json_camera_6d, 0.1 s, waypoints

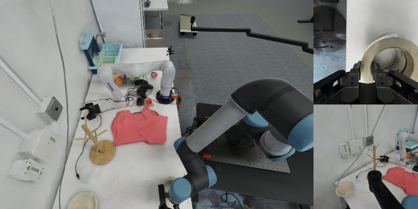R 88 487 799, 0 61 79, -12 -79 60, 20. Camera 1010, 0 -61 -80
{"arm": {"position": [0.088, 0.487, 0.799], "rotation": [-0.993, 0.092, -0.073, -0.117, -0.788, 0.604], "gripper": 0.020}}

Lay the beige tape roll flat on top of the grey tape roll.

{"arm": {"position": [0.089, 0.484, 0.797], "rotation": [-0.993, 0.098, -0.070, -0.120, -0.788, 0.604], "gripper": 0.067}}
